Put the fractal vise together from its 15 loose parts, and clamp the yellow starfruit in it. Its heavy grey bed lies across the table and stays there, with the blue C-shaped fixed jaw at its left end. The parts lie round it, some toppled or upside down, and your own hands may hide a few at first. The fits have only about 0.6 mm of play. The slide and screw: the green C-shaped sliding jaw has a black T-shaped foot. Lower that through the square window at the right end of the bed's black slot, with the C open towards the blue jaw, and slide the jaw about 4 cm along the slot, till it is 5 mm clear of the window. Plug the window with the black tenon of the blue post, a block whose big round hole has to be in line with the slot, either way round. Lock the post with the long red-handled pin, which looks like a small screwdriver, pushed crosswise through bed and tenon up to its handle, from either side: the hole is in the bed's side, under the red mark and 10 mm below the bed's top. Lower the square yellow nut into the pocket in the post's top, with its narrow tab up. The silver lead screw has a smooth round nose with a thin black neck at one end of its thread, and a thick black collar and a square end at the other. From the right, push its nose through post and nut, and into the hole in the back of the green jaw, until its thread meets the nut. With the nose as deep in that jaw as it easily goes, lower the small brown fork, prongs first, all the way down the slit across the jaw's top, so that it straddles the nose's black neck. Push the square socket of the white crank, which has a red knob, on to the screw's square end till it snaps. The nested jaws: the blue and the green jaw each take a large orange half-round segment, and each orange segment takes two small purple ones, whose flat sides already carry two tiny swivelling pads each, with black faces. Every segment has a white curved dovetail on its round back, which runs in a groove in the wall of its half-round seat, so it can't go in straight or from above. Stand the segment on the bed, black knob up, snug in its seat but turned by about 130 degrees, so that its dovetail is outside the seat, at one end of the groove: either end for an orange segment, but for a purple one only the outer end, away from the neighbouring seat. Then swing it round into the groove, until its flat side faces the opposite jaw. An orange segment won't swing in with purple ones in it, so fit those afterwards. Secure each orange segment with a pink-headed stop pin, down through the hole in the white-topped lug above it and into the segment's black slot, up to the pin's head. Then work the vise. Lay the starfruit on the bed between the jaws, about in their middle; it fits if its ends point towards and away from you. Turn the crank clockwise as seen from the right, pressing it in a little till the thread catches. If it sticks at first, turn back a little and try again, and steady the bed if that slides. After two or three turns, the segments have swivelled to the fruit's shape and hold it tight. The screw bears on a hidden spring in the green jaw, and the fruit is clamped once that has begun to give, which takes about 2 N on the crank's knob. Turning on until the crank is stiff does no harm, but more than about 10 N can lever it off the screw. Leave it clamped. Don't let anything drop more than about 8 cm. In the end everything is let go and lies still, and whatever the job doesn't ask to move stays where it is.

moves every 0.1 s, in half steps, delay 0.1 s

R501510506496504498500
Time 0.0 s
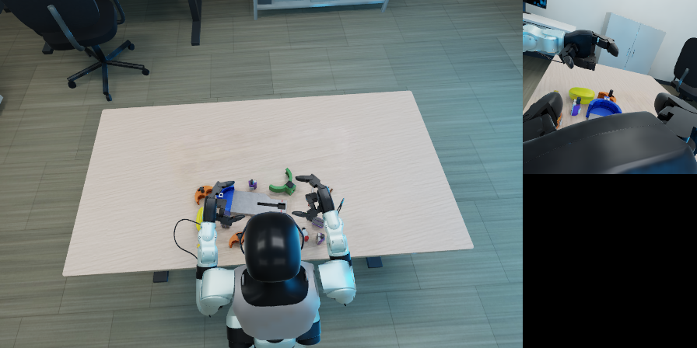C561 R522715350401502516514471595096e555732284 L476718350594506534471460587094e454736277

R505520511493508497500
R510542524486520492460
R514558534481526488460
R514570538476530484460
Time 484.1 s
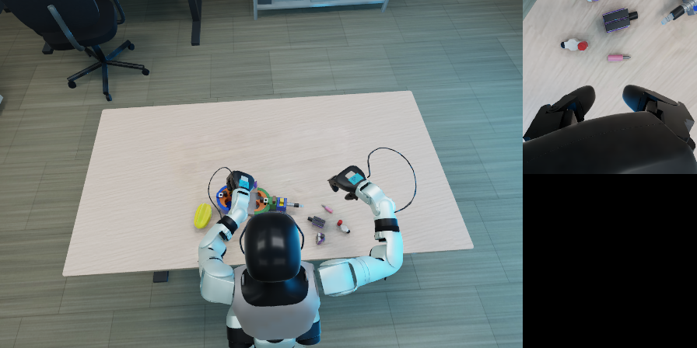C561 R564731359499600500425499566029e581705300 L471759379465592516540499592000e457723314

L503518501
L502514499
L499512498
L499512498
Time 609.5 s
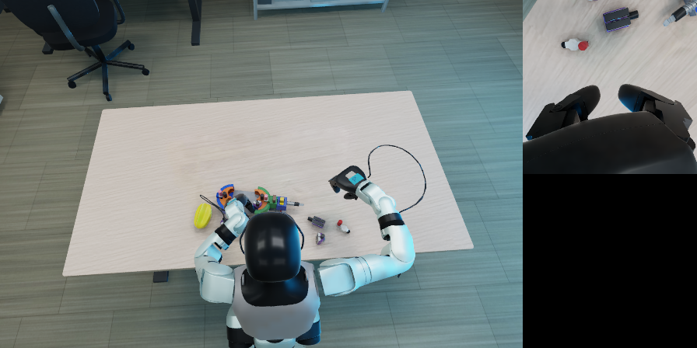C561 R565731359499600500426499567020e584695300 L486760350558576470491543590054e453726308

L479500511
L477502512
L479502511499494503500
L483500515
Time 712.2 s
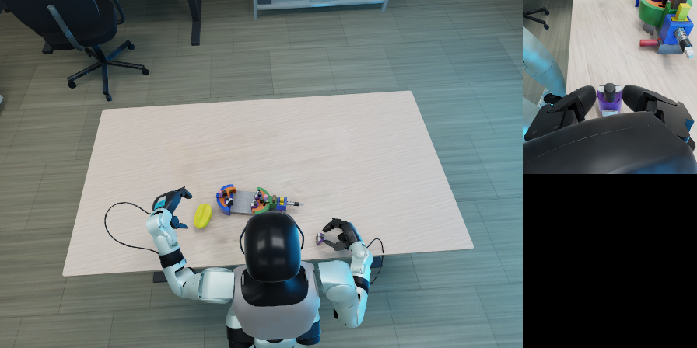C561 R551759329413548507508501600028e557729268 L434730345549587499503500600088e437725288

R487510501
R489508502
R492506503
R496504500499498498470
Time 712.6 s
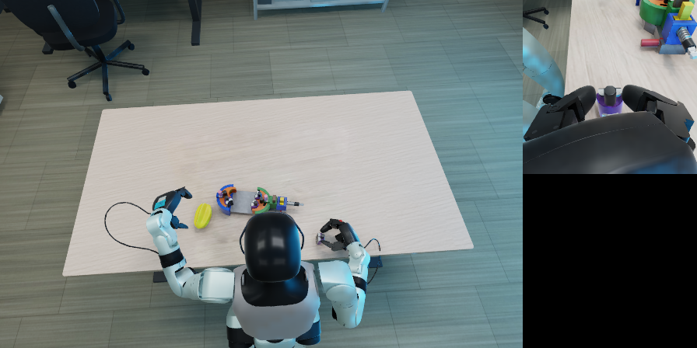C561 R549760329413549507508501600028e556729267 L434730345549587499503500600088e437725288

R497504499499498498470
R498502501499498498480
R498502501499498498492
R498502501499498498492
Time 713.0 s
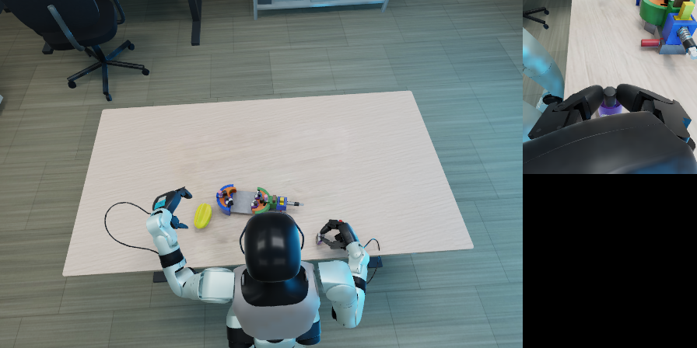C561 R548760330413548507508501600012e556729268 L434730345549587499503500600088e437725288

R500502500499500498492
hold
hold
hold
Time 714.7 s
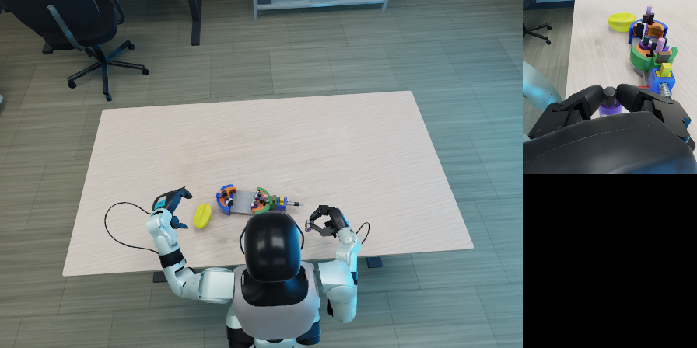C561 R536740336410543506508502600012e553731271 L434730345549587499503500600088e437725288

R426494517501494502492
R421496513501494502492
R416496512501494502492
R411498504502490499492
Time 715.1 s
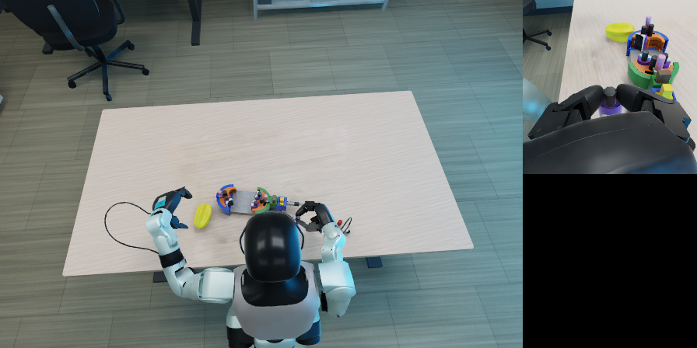C561 R524740339409542505507503600012e548733276 L434730345549587499503500600088e437725288

R410498499501488494492
R419500494501488494492
R421512490503488493492
R423526486505488492492
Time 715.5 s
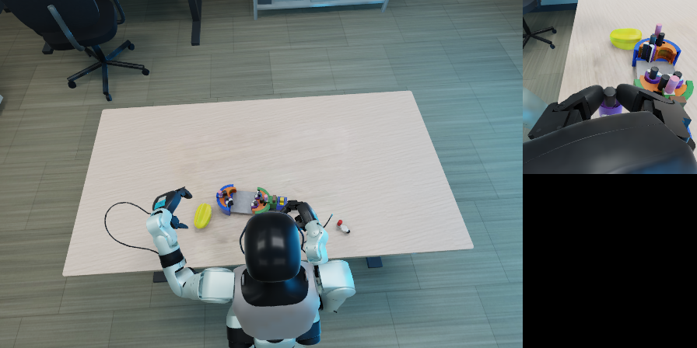C561 R511740340410544501502503600012e543734278 L434730345549587499503500600088e437725288

R443520488506490494492e495500503 Le500500500
R460510492504490495492
R470520493503492498492
R470532493503492501492
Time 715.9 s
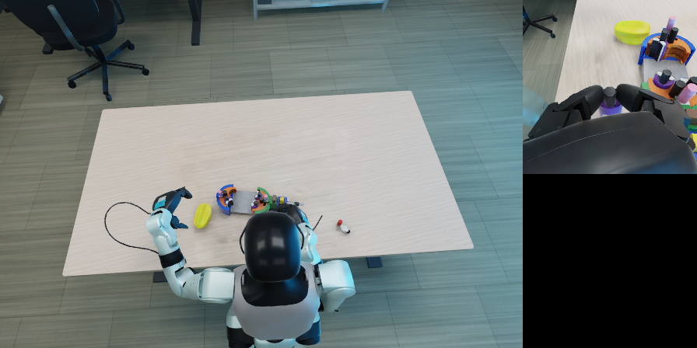C561 R504745338413550499500502600012e542734278 L434730345549587499503500600088e437725288

R474536492504492502492
R475528494504494502492
R480522494502494503492
R482514497502496503492
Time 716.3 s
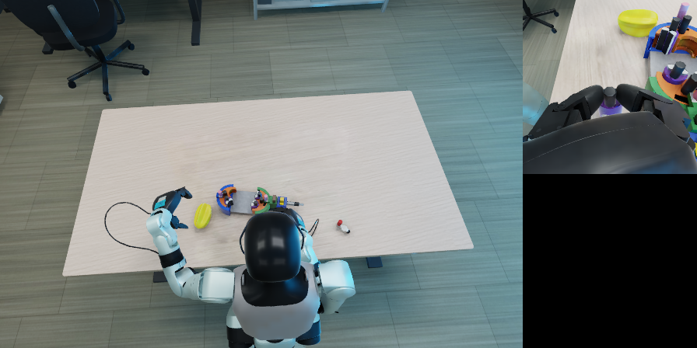C561 R502752337414551497498502600012e542734277 L434730345549587499503500600088e437725288

R483510496503494505492
R487510498503496505492
R486508497503496505492
R489510497
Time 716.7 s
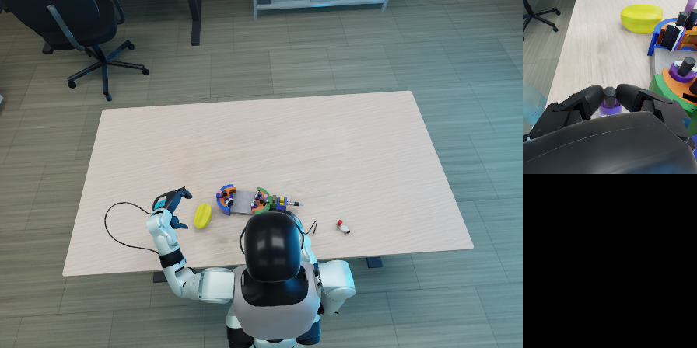C561 R500755337414551496496501600012e542734277 L434730345549587499503500600088e437725288

R490508499
R490502499
R490496499
R490492499
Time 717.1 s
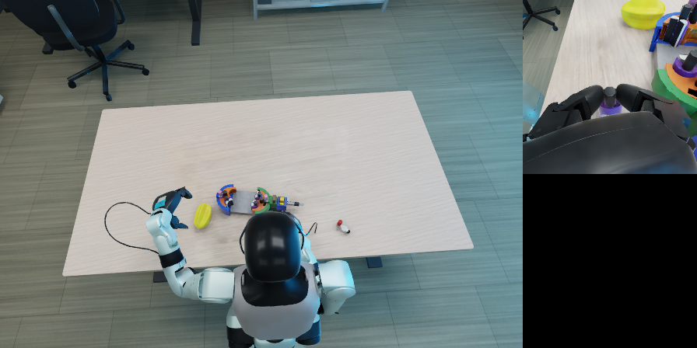C561 R500758337414551496496501600012e542734277 L434730345549587499503500600088e437725288

R490492499
R488492500
R490492499
R490494499
R493494500
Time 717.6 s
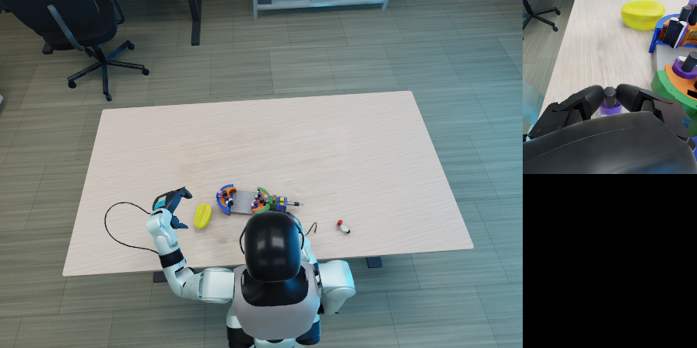C561 R500757337414551496496501600012e542734277 L434730345549587499503500600088e437725288

R497496502
R497496499
hold
hold
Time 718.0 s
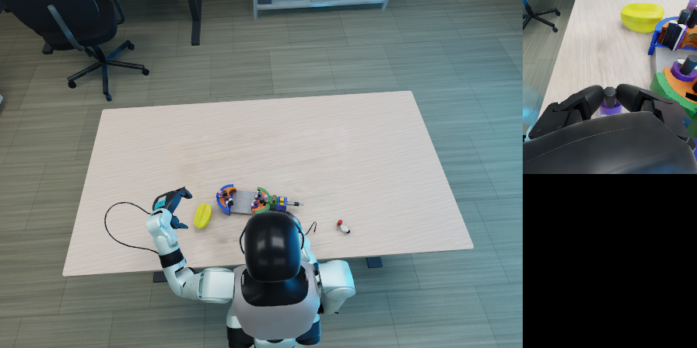C561 R500757337414550496496500600012e542734277 L434730345549587499503500600088e437725288

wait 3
R500504500499500498492
R498506501498500497492
R497512499496500493492
R497516499495500491492
R500516500495500491492
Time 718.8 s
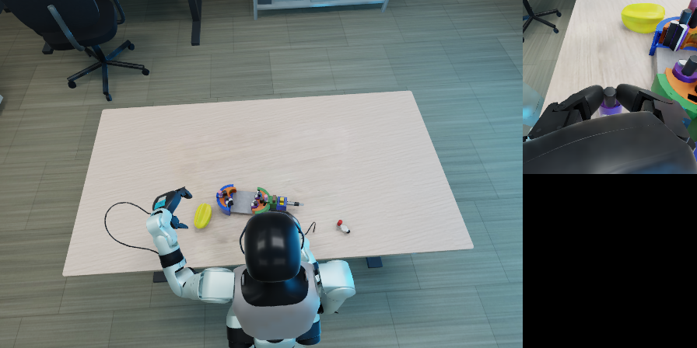C561 R499757337414551495496502600012e541734277 L434730345549587499503500600088e437725288

R500516500497500495492
R498516501499500494492
R498514501
R501508502
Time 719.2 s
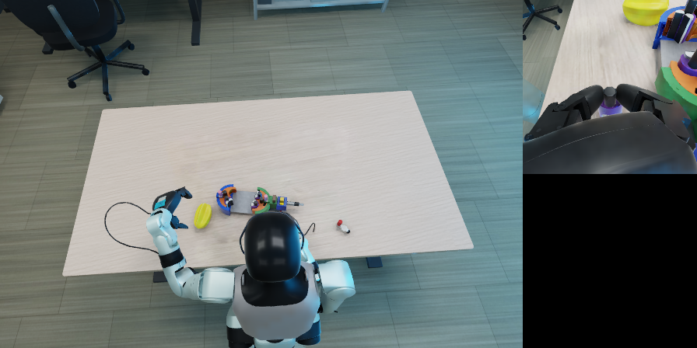C561 R498760336415553494496504600012e541734278 L434730345549587499503500600088e437725288

R503506501501500497518
R503506501501500497518
R503506501499502498513
R503506501499502498508
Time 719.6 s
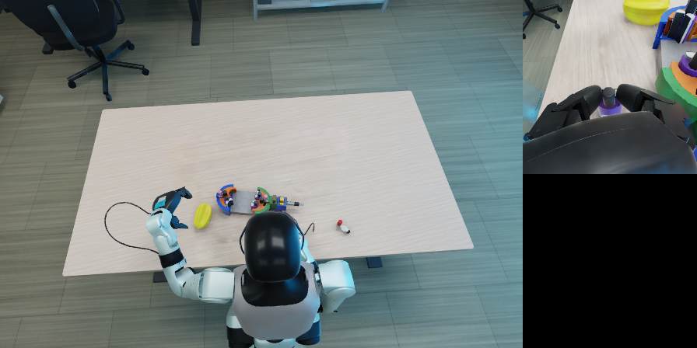C561 R498760336415553494495504600016e541734278 L434730345549587499503500600088e437725288

R503504501499502498507
R503504501501500497506
R504504502501500497505
R503502501
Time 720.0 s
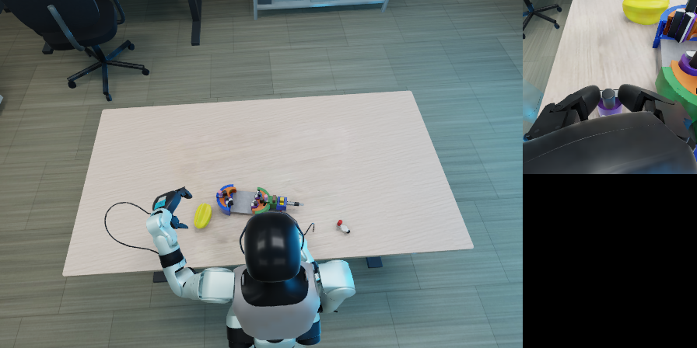C561 R498760336415553494496504600019e541734278 L434730345549587499503500600088e437725288

hold
hold
hold
hold
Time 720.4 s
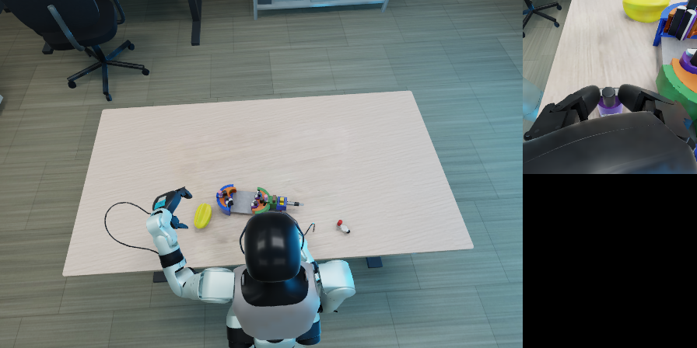C561 R498761336416554494496504600019e541734278 L434730345549587499503500600088e437725288

R506496501
R513492502
R522486501
R529482501
R527484502
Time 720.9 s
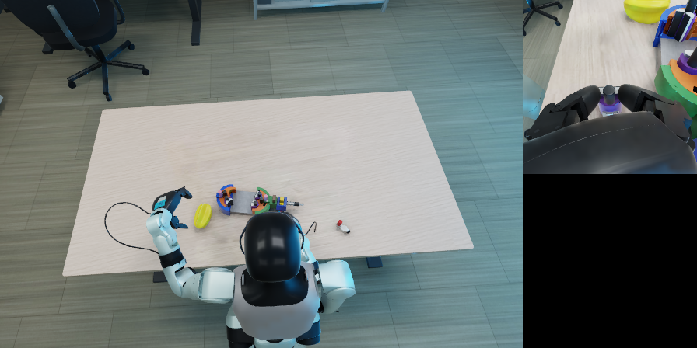C561 R501759336416554494495503600019e542734278 L434730345549587499503500600088e437725288

R522486501
R512492500
R506496499
hold
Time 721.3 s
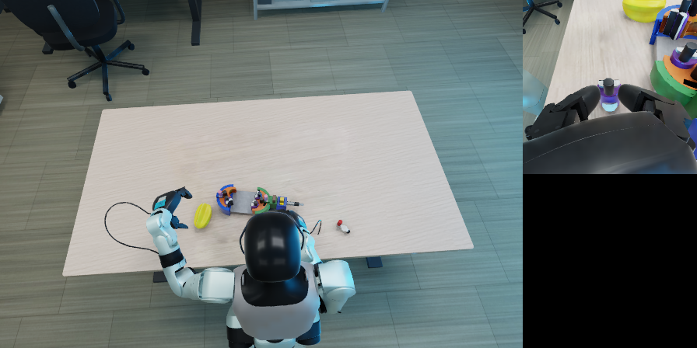C561 R504757337417555494495503600019e544734277 L434730345549587499503500600088e437725288

hold
hold
hold
hold
hold
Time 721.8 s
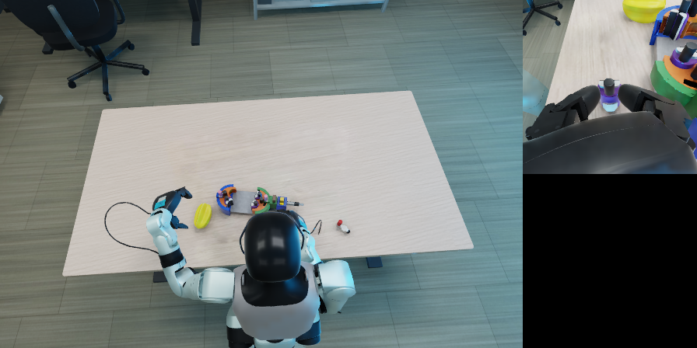C561 R504757337416554494495503600019e544734277 L434730345549587499503500600088e437725288

hold
R511494503502498496500 L513506499502506503500
R522488505505494492500 L529510498503510508500
R541480510508488486500 L555518497506518513460
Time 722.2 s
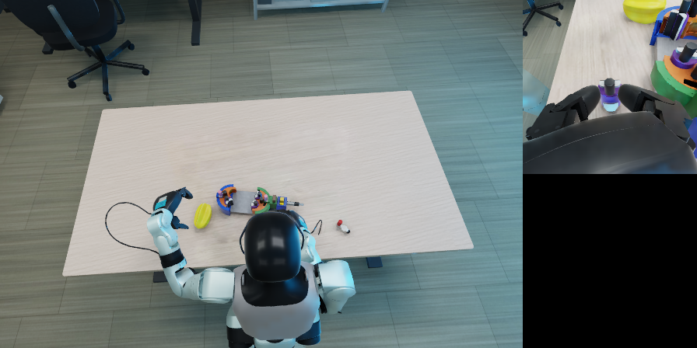C561 R505756337416554493494503600019e545734277 L435731344549587498504500600088e438726287

R553472514510486482500 L568524496506522517460
R552470515510486482500 L566522497506522517460
R557468516512486481500 L570522495507522519464
R563466518512484478500 L574524494507524519475
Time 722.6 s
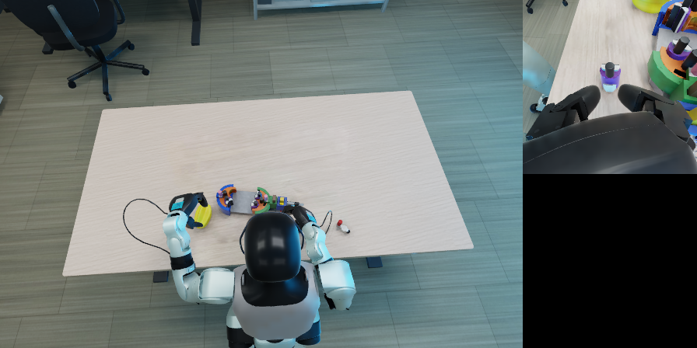C561 R514752338423563489485500599019e552733280 L446735344541591496517497599051e442729285

R560468517513486480500 L568524496506522517485
R555466517512486481500 L568522496506522517494
R558466518512486481500 L572526495507524519500
R562466520513486480500 L576526493507524519500
